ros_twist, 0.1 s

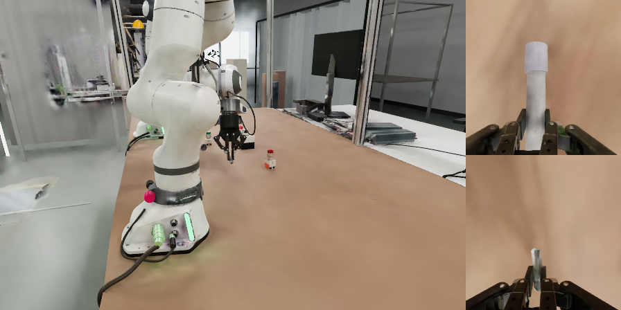R 241 -166 67, -5 -28 -96, 99 -12 -2, 14. L 123 97 69, 11 -27 -96, -91 -40 1, 27. Camera -50 -1213 454, 26 91 -33, 96 -28 -1

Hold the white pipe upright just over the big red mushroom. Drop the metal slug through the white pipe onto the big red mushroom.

right_twist: {linear: {x: 0.041, y: 0.070, z: 0.077}, angular: {x: 0.32, y: 0.01, z: 0.09}}
right_gripper: {position: 0.000}
left_twist: {linear: {x: 0.052, y: 0.027, z: 0.028}, angular: {x: 0.21, y: -0.17, z: -0.21}}
left_gripper: {position: 0.000}
